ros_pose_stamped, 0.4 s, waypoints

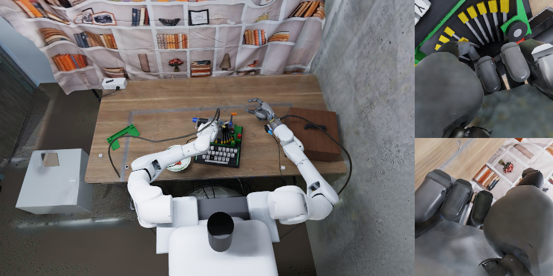R 623 -216 182, 32 91 -26, -86 39 33, 70, tips -56 -125 235, -57 -211 235, -14 -138 140, 5 -143 133, 20 -150 124. L 504 -56 92, -16 6 -99, 99 1 -16, 0, tips -57 163 213, -58 169 213, -32 150 130, -9 154 129, 2 168 111. Camera -173 44 1332, 47 -2 -88, -6 -100 -1
right_pose: {position: {x: 0.6232, y: -0.2161, z: 0.1821}, orientation: {x: -0.341, y: 0.718, z: 0.433, w: 0.425}}
right_gripper: {position: 0.0702}
right_thumb: {thumb_x: -0.0559, thumb_y: -0.1251, thumb_z: 0.2349}
right_index: {index_x: -0.0571, index_y: -0.2111, index_z: 0.2350}
right_middle: {middle_x: -0.0142, middle_y: -0.1383, middle_z: 0.1401}
right_ring: {ring_x: 0.0049, ring_y: -0.1432, ring_z: 0.1333}
right_little: {little_x: 0.0204, little_y: -0.1499, little_z: 0.1238}
left_pose: {position: {x: 0.5042, y: -0.0563, z: 0.0915}, orientation: {x: -0.703, y: -0.706, z: 0.034, w: 0.076}}
left_gripper: {position: 0.0000}
left_thumb: {thumb_x: -0.0566, thumb_y: 0.1633, thumb_z: 0.2128}
left_index: {index_x: -0.0576, index_y: 0.1691, index_z: 0.2134}
left_middle: {middle_x: -0.0324, middle_y: 0.1502, middle_z: 0.1302}
left_ring: {ring_x: -0.0095, ring_y: 0.1537, ring_z: 0.1286}
left_little: {little_x: 0.0023, little_y: 0.1680, little_z: 0.1108}

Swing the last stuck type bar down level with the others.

right_pose: {position: {x: 0.6231, y: -0.2160, z: 0.1819}, orientation: {x: -0.345, y: 0.717, z: 0.431, w: 0.424}}
right_gripper: {position: 0.0690}
left_pose: {position: {x: 0.4997, y: -0.0537, z: 0.0815}, orientation: {x: -0.703, y: -0.701, z: 0.008, w: 0.119}}
left_thumb: {thumb_x: -0.0567, thumb_y: 0.1631, thumb_z: 0.2130}
left_little: {little_x: 0.0022, little_y: 0.1681, little_z: 0.1108}
